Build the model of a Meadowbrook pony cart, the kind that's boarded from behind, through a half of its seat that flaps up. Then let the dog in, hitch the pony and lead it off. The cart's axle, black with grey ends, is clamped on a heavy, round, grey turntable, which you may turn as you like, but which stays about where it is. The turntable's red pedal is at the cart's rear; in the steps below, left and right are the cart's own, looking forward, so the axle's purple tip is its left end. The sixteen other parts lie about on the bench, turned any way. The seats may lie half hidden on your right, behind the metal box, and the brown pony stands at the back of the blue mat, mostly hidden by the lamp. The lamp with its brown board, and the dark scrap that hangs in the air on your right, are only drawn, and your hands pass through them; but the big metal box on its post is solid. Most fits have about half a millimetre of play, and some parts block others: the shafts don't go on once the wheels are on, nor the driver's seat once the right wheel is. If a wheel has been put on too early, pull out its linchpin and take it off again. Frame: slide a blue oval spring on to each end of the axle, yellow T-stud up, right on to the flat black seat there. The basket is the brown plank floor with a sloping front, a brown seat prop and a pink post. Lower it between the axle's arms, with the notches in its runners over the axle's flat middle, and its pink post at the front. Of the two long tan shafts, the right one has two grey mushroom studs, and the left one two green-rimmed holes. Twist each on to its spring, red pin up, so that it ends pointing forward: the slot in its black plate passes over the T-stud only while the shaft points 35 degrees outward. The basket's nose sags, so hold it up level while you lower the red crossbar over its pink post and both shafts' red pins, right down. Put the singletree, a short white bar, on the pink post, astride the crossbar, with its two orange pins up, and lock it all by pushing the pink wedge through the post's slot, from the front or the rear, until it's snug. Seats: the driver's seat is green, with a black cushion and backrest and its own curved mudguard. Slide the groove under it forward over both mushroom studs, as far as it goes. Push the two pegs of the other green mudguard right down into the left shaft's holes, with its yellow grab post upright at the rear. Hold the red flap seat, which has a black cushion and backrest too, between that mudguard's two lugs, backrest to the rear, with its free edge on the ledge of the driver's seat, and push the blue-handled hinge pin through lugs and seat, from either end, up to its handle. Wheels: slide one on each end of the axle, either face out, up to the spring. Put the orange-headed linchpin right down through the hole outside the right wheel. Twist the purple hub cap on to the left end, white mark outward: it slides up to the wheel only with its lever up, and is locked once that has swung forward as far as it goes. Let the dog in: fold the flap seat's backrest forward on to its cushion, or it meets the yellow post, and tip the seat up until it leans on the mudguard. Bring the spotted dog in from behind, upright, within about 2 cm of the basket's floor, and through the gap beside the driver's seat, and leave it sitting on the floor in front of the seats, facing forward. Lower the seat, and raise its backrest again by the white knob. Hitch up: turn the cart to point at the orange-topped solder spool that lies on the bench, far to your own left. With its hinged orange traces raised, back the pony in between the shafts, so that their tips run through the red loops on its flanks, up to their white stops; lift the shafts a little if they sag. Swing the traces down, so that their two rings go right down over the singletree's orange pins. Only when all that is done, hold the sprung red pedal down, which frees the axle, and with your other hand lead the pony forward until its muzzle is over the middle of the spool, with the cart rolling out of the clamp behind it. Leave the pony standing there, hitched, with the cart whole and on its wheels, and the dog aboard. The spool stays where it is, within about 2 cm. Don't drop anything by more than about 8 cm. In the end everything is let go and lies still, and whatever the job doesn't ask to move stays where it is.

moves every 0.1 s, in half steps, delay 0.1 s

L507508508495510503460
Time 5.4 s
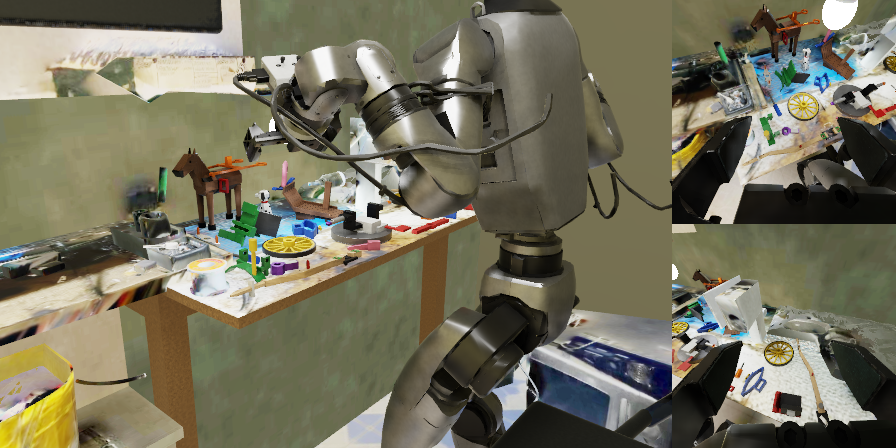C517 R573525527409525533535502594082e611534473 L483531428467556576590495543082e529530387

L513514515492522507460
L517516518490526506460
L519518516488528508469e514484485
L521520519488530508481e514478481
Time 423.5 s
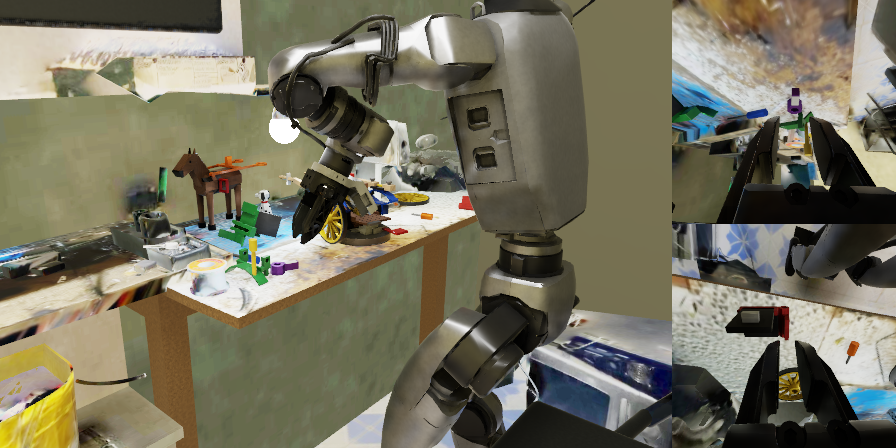C517 R571562523497600497448496415014e600484516 L487565440455587480542501409028e489507423

L495506495496498507500e499500522
L495506495497498505500e499498522
L496502491
L494502489
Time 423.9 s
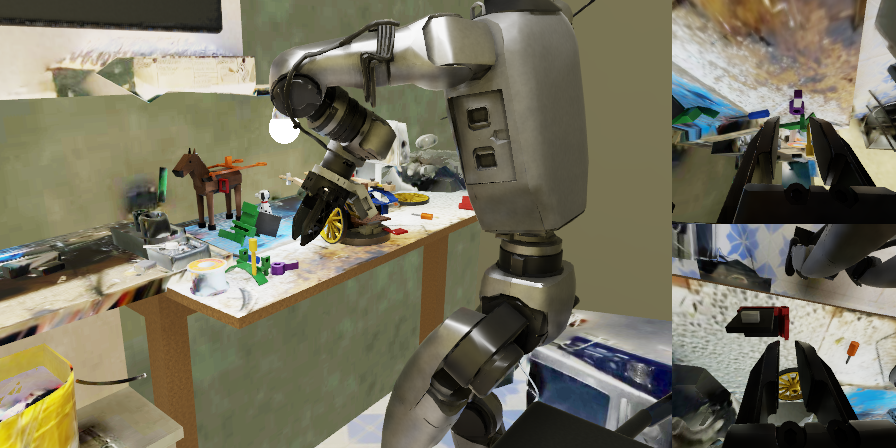C517 R571562523497600497448496415014e600484516 L487566441453586479542501409028e489507426

L497500493
L497500495
L497500497
L497500497
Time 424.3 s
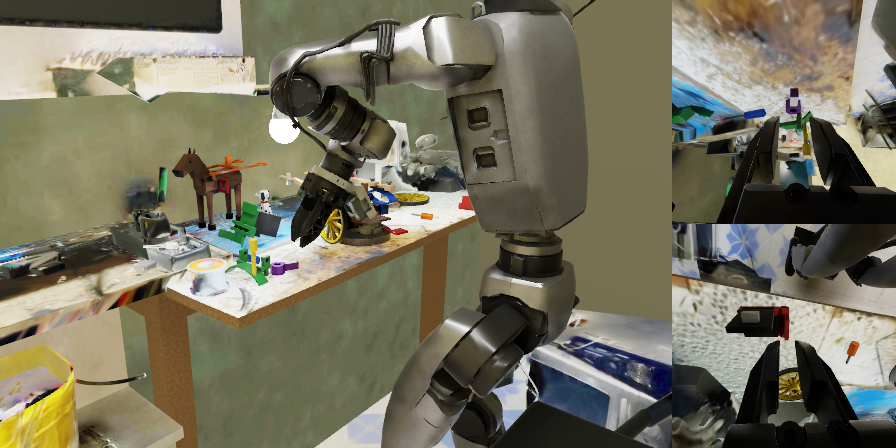C517 R571562523497600497448496415014e600484516 L487566440453585478543500410028e489507426

L498500498
L497500497
L497500497
L497500495
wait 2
L497500497
L495508497
L493514496
L491516496
L490514498
L492514498500498500500
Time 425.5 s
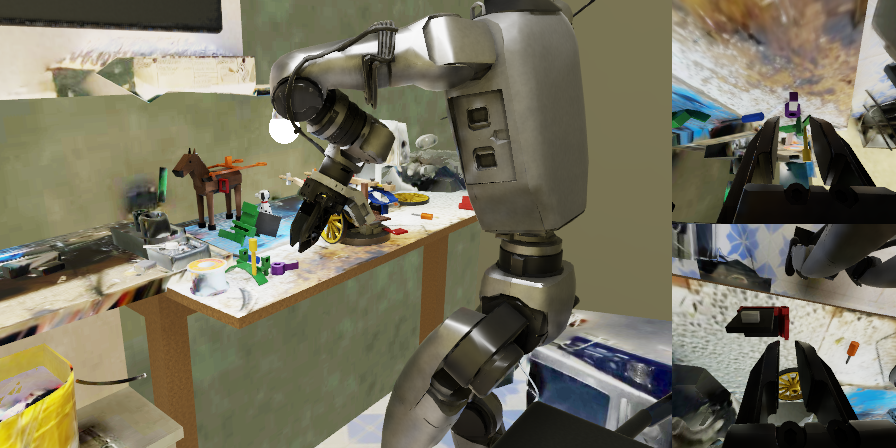C517 R571562523497600497448496415014e600484516 L486568439453586478542500409028e490508425

L492514498
L493514494
L496514491
L496516489
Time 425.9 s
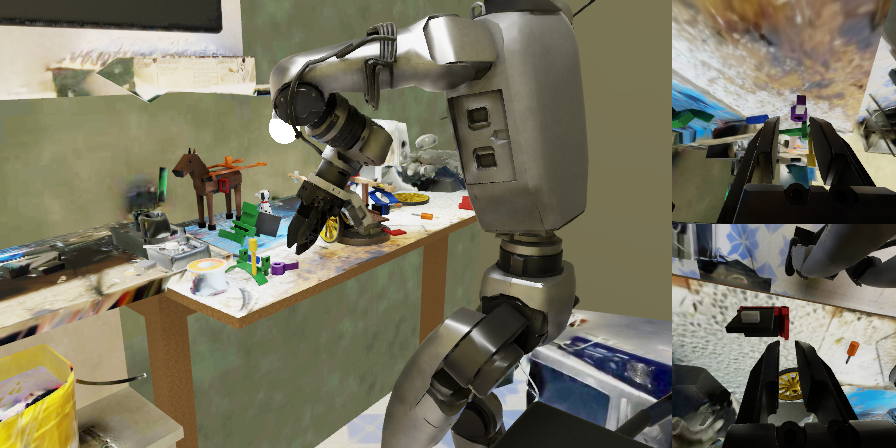C517 R571562523497600497448496415014e600484516 L485569441453586481543503410028e490509423

L499516485492498498500
L499518484493498496500
L502520480491498496500
L502520480491498496500
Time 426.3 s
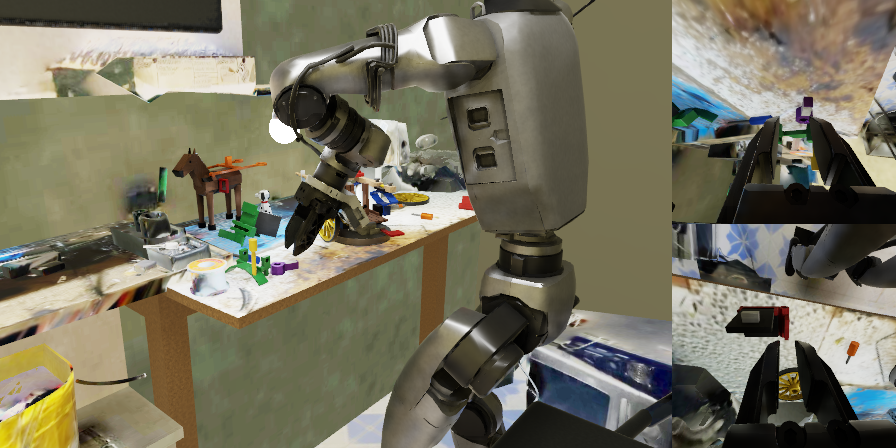C517 R571562523497600497448496415014e600484516 L484570442452586483543506410028e490510423

L503518478488498497500
L503518476486498497500
L505520475487500495500
L505522475487500495500
